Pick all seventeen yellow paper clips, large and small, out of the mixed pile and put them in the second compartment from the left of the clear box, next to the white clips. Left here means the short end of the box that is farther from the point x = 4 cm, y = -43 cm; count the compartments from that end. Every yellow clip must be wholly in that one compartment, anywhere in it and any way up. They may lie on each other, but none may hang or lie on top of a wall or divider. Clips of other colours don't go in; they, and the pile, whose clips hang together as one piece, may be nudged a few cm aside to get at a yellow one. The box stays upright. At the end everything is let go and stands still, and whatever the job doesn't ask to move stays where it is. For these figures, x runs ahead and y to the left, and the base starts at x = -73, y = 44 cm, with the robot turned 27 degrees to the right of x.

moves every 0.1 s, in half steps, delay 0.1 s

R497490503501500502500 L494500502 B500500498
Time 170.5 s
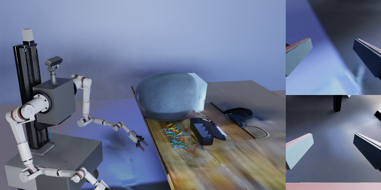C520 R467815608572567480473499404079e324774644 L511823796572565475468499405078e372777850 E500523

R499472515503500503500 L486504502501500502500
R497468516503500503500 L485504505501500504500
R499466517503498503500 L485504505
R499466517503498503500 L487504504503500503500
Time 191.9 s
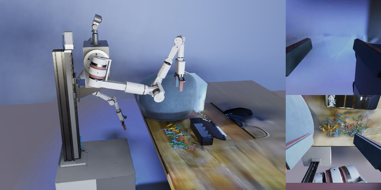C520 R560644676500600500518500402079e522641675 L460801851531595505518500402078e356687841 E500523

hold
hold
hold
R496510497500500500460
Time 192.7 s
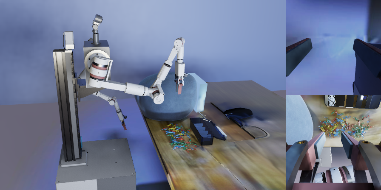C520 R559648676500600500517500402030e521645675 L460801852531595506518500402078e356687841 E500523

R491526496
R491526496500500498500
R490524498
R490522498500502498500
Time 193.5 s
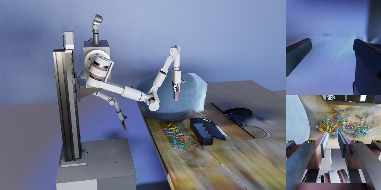C520 R555659674503600500517500401022e515656675 L460801852531595506518500402078e356687841 E500523

R491524496500500498500
R491526496
R490524498500502498500
R490522498
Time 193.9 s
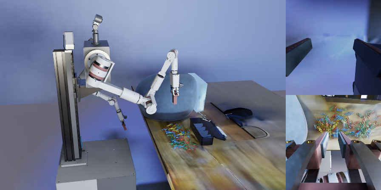C520 R553665674505600500516500401022e511661675 L460801852531595506518500402078e356687841 E500523

R490524498
R491526496500500498500
R491526496
R488524498500502498500
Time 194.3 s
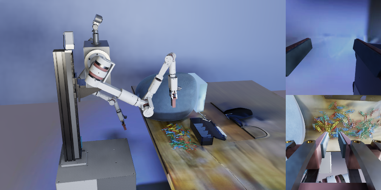C520 R551670673506600501516500401022e507665675 L460801852531595506518500402078e356687841 E500523

R488524498
R490526498
R492524497500500498500
R490524498
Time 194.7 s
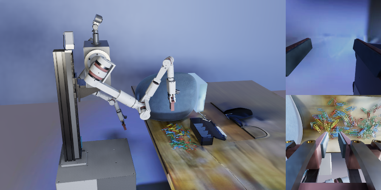C520 R549676672508600501515499401022e502671675 L460801852531595506518500402078e356687841 E500523

R488524498500500498500
R489524496
R491526496500502498500e477524484
R490526498e477524482
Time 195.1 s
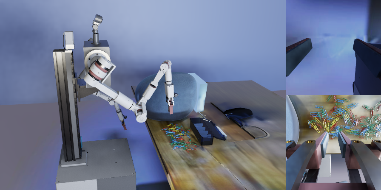C520 R547680672509600501515499401022e497675675 L460801852531595506518500402078e356687841 E500523

R489526494498500498500
R491522496
R490520498500502498500
R492520499501502496500
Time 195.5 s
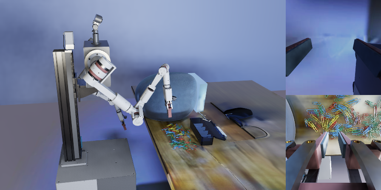C520 R545687671511599501514499401022e492680673 L460801852531595506518500402078e356687841 E500523

R492520499e479518482
R492518499500500498500e484518477
R492514497
R494510497500502498500
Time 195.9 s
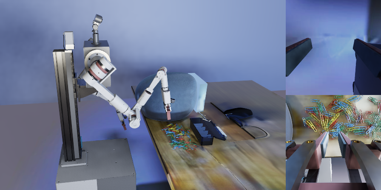C520 R544691671514599501514499401022e487684671 L460801852531595506518500402078e356687841 E500523

R496510497
R494510499500500498500
R494510499501500496500e485512483
R496510499e487512479
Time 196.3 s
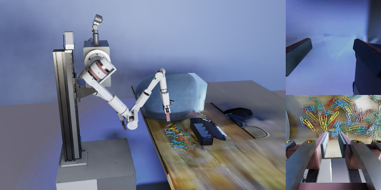C520 R543693671516599501513499401022e484686670 L460801852530595506518500402078e356687841 E500523

R496508497500502498500
R496506499
R496506499
R498506500501500496500
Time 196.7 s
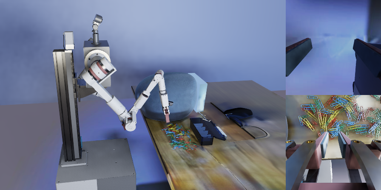C520 R542695670517598501512499401022e481688668 L460801852530595506518500402078e356687841 E500523

R498506500e487510483
R494506499500502498500e489508480
R497506495
R496506497501500496500
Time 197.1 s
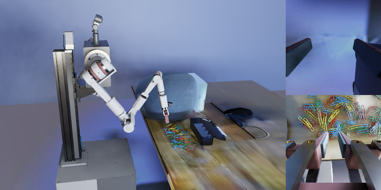C520 R542696670519598502511500401022e479689666 L460801852530595506518500402078e356687841 E500523

R496506499
R496508499500502498500
R498506500501502496500
R496504499e489508484
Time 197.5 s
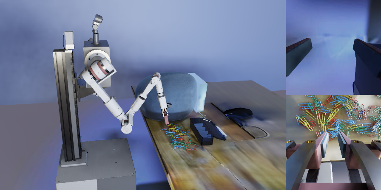C520 R541698670522597502511499401022e476691665 L460801852530595506518500402078e356687841 E500523

R496502499e497504483
hold
hold
hold
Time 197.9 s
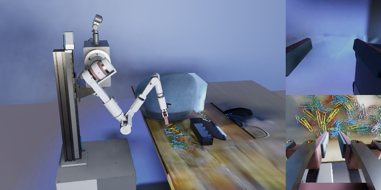C520 R541698670523597502510500401022e475692664 L460801852530595506518500402078e356687841 E500523

R504504511500496498490
R506510521500490498490
R506512525500490500494
R506510525500490500500
R506510525500488500500
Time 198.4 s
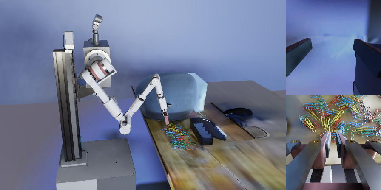C520 R542700674524597504516500401012e473692664 L460801852530595506518500402078e356687841 E500523

R506510523500488500500e500502490
R504510521500490500500e501502486
R505510519500488500500
R506510521500486500500
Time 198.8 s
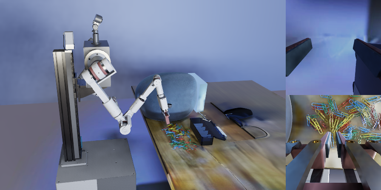C520 R544703679524597506525500403012e473693664 L460801852530595506518500402078e356687841 E500523

R504508521500486500500
R503506519502486500500
R503506515502488500500
R504506511500492500500
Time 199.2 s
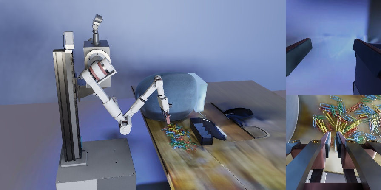C520 R545704683523597510535501406012e472693663 L460801852530595506518500402078e356687841 E500523

R504506511500488498500
R502504511500486498500e503502482
R500504510500488500500e505500483
R503504509500488500500
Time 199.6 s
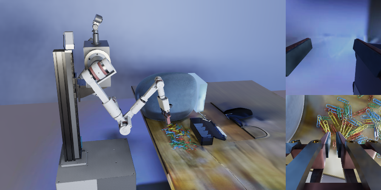C520 R545706686523597512544501410012e472693662 L460801852530595506518500402078e356687841 E500523

R503504509500488500500
R503502507500490500500
R503502505500488500500
R503504505500486498500
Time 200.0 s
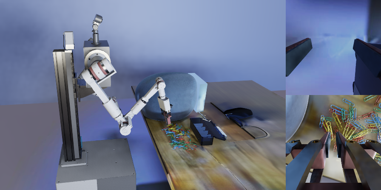C520 R546707688522596514551501414012e473693660 L460801852530595506518500402078e356687841 E500523

R501504506500486498500
R501504506500484500500
R501504504500486500500
R502504502500494500500
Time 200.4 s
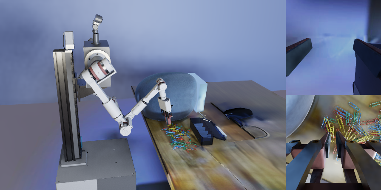C520 R546708689521596517560501420012e473693659 L460801852530595506518500402078e356687841 E500523

R502506500
R500508502500498500500
R500508502
R500506500500498500500
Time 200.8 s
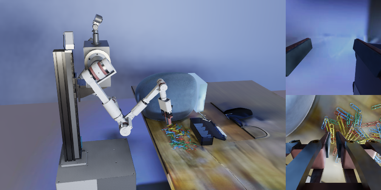C520 R547709690521596518563501422012e473694658 L460801852530595506518500402078e356687841 E500523

hold
hold
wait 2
R500502502503498494500
R500506502508496489500
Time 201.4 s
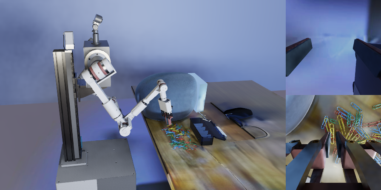C520 R547710690522596519564500423012e471694657 L460801852530595506518500402078e356687841 E500523

R498508502510496490500
R498508500510496490500
R498508500508498491500
R496504499
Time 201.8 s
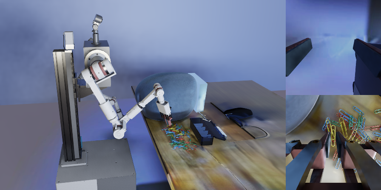C520 R547712691529592526566500425012e464697655 L460801852530595506518500402078e356687841 E500523

R498500500
hold
hold
hold
R500500500500500500488
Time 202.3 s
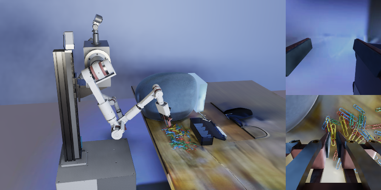C520 R547712690530592526566500425012e462698654 L460801852530595506518500402078e356687841 E500523

R500498500500500500488
R500498500500500500494
R500500500500500500494
R500500500500500500494
